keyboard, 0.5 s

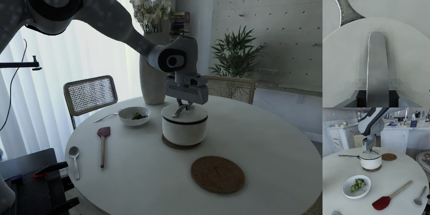R 99 325 789, 0 100 0, 76 0 -65, 21. Camera 484, 0 38 92, 100 1 0

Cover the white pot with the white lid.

> r1 x21
